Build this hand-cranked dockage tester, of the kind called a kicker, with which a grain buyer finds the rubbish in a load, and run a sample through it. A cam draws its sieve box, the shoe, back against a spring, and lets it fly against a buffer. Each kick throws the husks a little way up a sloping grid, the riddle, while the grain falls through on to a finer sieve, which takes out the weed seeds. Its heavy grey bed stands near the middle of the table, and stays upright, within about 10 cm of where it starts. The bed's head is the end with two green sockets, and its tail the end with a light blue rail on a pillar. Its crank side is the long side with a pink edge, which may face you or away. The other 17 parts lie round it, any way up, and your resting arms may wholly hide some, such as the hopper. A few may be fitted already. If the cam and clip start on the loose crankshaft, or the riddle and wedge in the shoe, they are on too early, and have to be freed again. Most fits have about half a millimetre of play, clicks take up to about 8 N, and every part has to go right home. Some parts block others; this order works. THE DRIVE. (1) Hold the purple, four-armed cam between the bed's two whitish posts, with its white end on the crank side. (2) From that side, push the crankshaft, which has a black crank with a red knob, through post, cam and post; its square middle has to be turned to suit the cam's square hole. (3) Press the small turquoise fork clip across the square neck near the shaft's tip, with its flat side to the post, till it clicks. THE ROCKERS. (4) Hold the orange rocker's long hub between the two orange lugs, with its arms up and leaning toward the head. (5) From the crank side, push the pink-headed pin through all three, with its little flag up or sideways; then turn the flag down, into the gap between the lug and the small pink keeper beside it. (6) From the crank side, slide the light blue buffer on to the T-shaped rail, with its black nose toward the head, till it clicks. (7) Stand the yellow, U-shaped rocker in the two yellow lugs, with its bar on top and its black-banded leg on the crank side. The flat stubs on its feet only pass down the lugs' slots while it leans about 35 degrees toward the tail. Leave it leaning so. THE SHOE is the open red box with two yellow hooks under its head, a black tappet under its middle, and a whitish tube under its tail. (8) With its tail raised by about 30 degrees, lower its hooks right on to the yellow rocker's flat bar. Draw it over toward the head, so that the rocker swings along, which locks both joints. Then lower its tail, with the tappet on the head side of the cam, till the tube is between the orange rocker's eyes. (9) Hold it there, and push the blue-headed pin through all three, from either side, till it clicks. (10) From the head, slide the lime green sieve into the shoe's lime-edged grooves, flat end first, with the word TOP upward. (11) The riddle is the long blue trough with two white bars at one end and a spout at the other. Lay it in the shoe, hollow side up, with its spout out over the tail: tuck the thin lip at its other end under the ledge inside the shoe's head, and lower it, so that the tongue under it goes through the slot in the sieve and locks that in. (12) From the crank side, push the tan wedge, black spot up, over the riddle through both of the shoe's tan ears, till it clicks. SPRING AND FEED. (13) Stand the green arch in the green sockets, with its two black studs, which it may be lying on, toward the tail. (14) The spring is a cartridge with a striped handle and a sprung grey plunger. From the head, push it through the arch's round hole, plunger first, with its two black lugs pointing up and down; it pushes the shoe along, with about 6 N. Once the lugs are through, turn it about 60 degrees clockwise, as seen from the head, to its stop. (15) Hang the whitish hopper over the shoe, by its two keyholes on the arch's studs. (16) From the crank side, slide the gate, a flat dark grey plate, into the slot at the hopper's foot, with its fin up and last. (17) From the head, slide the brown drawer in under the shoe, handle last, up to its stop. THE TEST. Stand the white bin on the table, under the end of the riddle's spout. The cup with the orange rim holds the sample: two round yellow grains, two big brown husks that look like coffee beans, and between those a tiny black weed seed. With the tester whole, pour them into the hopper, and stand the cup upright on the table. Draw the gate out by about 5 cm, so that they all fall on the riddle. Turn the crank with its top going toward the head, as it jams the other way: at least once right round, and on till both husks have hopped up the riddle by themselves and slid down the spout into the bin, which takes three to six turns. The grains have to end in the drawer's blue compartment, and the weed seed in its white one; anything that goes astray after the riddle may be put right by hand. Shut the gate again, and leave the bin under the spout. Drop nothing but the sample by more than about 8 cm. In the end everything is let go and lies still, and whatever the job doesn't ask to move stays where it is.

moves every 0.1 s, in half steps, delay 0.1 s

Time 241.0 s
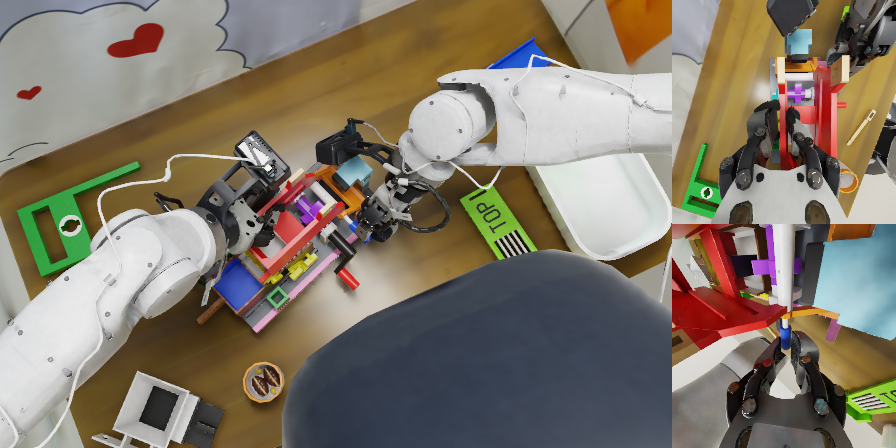C577 R509730299457581460559558556013e603639309 L479715310548575546569501427008e405643219

R489498515
R492498514
R492498514
R493498512
